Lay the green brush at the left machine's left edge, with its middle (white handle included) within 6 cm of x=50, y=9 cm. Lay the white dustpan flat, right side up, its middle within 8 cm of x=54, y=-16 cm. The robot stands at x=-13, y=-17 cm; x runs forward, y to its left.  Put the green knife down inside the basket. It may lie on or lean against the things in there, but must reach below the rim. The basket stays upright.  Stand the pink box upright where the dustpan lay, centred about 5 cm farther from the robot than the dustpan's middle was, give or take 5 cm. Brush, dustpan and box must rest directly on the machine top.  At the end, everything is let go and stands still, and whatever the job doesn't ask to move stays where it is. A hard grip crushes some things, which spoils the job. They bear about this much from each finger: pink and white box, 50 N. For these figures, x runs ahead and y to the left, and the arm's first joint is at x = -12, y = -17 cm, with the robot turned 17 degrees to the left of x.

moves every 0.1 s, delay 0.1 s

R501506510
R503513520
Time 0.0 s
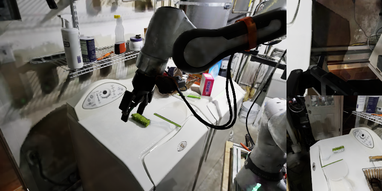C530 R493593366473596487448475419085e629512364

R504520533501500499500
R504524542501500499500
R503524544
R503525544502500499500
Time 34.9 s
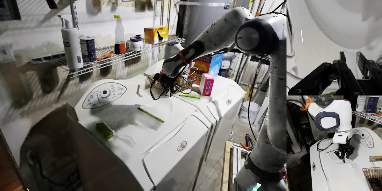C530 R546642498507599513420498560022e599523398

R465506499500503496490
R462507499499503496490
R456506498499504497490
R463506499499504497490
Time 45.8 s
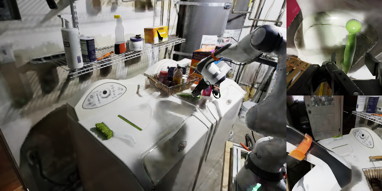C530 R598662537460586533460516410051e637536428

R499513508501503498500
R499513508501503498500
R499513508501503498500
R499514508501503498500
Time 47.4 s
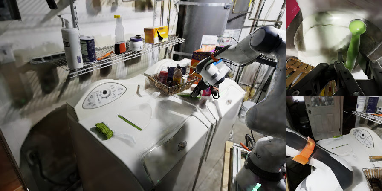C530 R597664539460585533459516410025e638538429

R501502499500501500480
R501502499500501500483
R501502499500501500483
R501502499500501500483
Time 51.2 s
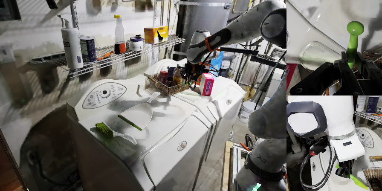C530 R578626513498598519400497508018e621517397

R466480527489526509490
R465482528490526509490
R465483528490526510490
R464485528491525510490
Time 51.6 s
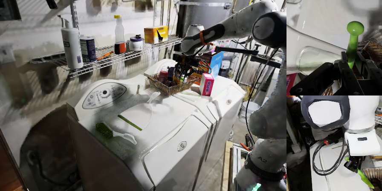C530 R569621521494599511407490536018e619522407

R464487528491525511490
R464488529492525511490
R463488529493526510490
R463488529494526509490
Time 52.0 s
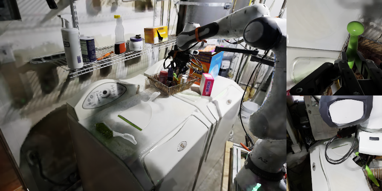C530 R560620528485599508421483559018e617527415

R462488529495527507490
R460489530496527505490
R458489531497527503490
R468489523497519501490
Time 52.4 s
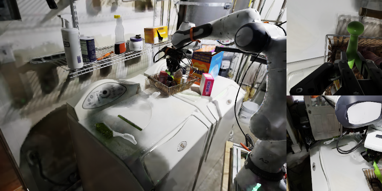C530 R550620537481598510441480578018e613533422

R470490524498514500490
R474490524498510499490
R476490524499508499490
R477490522499507498490
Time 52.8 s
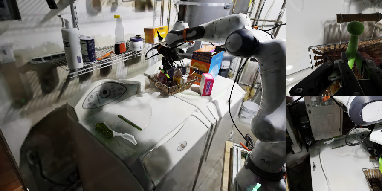C530 R542620543481597512454480587018e608539427

R480491518499505498490
R483490515499504498490
R486490513
R488489511
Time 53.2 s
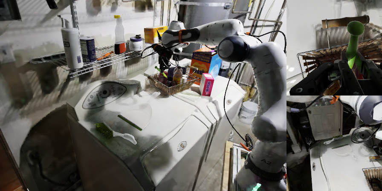C530 R537620547481597513458480589018e604546431

R489489509
R489489508
R489489507
R490489506
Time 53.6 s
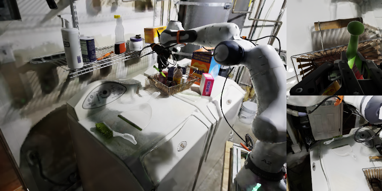C530 R534620550481597512459481589018e602551434

R493489503
R495489501
R497489500
R498489498
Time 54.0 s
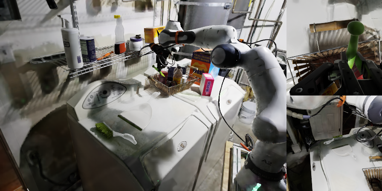C530 R533620552481597513459481589018e600555436

R498489498
R497490498
R498492499
R499496500
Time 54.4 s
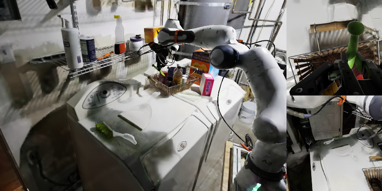C530 R532618551483598512459482589018e599556436

hold
R502502501
R501502500
hold
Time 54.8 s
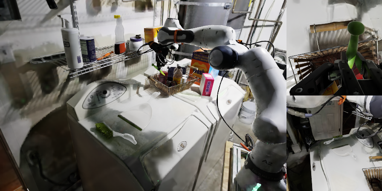C530 R532617552483598512459482589017e599556436

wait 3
R506511504
R512524509
R518536513
R521544517
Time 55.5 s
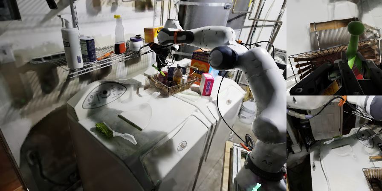C530 R534620552484598512460483590017e599557437

R517536514501499501490
R514535512
R511531510
R510530508502498501490
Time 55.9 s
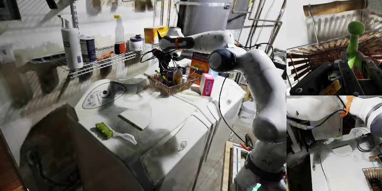C530 R540632556484598511462483591017e601561439

R506521505502498502490
R505519504501497502490
R504516502501497502490
R504516502501497502490
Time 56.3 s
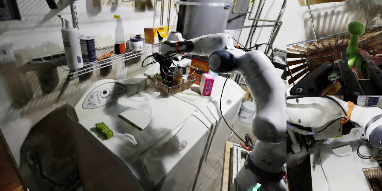C530 R542638558485598512462483591017e601562440

R503516502501498502490
R502512502501498502490
R502511502501497502490
R501510502501497502490
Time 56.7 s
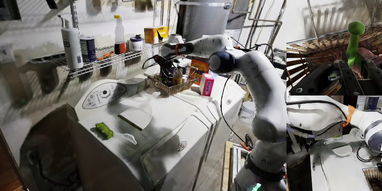C530 R543642559485598512462483591017e602563441

R501508502501497502490
R501509502501498502490
R501510502501498502490
R501509502501498502490
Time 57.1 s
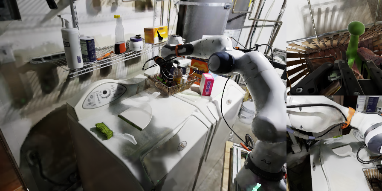C530 R544644559485598512461483591017e602564441

R500507502501498502490
R500505501501498502490
R500503501501498502490
R500503502501498502490
